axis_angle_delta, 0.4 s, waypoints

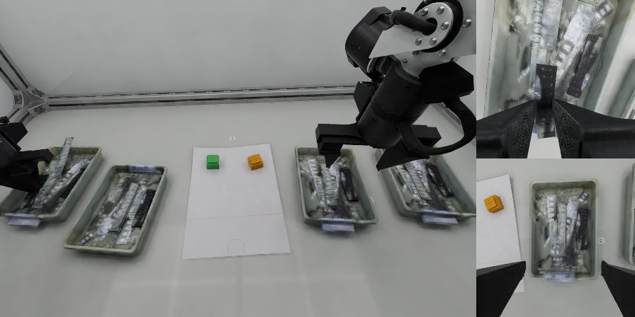R 302 -225 148, 17 -2 -99, -11 -99 0, 87. L 343 426 62, -1 -1 -100, 14 -99 0, 21. Camera 35 -21 456, 69 0 -73, -3 -100 -3

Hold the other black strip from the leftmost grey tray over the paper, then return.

right position: 0.0 0.0 0.0; gripper: 8.8
left position: 0.7 -15.7 4.7; rotation: 0.03 -0.13 -0.99 5.8; gripper: 1.0
